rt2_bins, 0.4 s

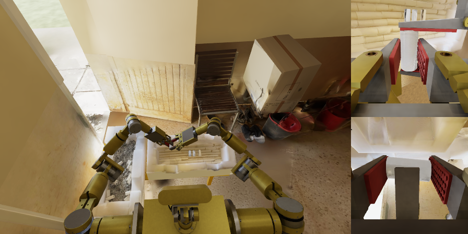R 506 48 276, 1 75 -66, -100 1 0, 45. L 507 59 284, 0 -56 -83, 0 -83 56, 19. Camera -112 16 1328, 63 0 -77, -4 -100 -3

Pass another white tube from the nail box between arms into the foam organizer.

0 128 128 128 128 128 128 153 129 130 127 128 128 126 130
